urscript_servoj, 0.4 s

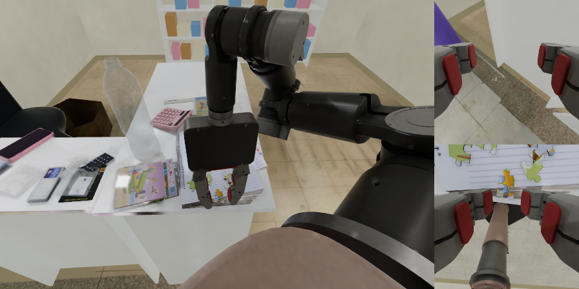R joints -24 82 -143 120 86 -126 -43, 270 -261 26, -6 4 -100, -57 -82 0, 50. L joints -87 -91 110 -93 22 46 -29, 607 413 -226, 74 0 -68, -1 -100 -2, 106. Torso joints 147. Base. Head -44 45. Camera 59 -54 532, 52 -48 -70, -68 -73 0
servoj([-0.4270, 1.4311, -2.5029, 2.1026, 1.4981, -2.2043, -0.7470]) # right
rq_move(134) # right
servoj([-1.5205, -1.5860, 1.9181, -1.6177, 0.3863, 0.8090, -0.5008]) # left
rq_move(1) # left
set_torso([0.147])
set_base([0.000, 0.000, 0.0000])
set_head([-0.7691, 0.7845])

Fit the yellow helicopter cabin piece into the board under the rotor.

servoj([-0.4193, 1.4553, -2.5461, 2.1423, 1.4898, -2.2060, -0.7133]) # right
rq_move(128) # right
rq_move(0) # left
